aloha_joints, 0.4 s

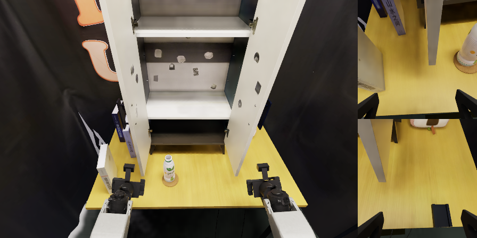R joints 5 -10 -1 96 1 -41 -1, 599 -315 233, 77 -13 -63, -1 -98 19, 89. L joints -6 8 0 -97 0 39 0, 599 274 234, 79 5 -61, -3 -99 -12, 89. Torso joints -65. Base. Camera 154 58 975, 77 0 -64, 0 -100 0
[-0.099, 0.134, -0.006, -1.693, 0.007, 0.682, 0.008, 0.99, 0.090, -0.169, -0.017, 1.680, 0.013, -0.713, -0.011, 0.99, -0.065, 0.000, 0.000, 0.000]

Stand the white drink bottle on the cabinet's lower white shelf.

[-0.099, 0.134, -0.006, -1.693, 0.007, 0.682, 0.008, 0.99, 0.090, -0.169, -0.017, 1.680, 0.013, -0.713, -0.011, 0.99, -0.065, 0.020, -0.003, -0.005]
